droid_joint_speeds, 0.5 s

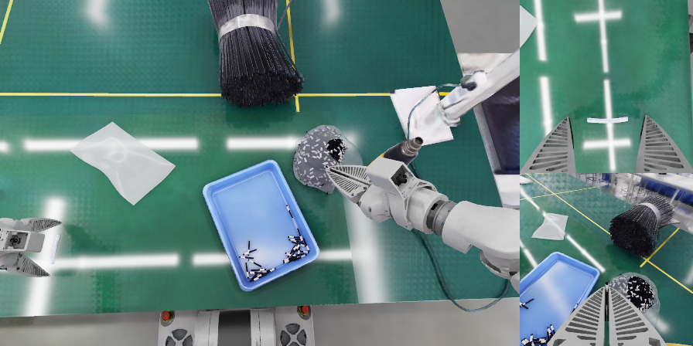R joints 49 -73 -139 -104 75 -20 15, 631 -237 207, 55 44 -71, 71 -69 11, 3. L joints -5 68 99 -69 -6 -3 -67, 502 467 27, 0 -7 -100, -100 5 0, 119. Camera 423 -32 834, 32 -6 -95, -4 -100 5

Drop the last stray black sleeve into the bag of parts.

[-0.16, 0.05, 0.08, 0.19, 0.29, 0.10, -0.13, 0.99, 0.00, 0.00, 0.00, 0.00, 0.00, 0.00, 0.00, 0.00]
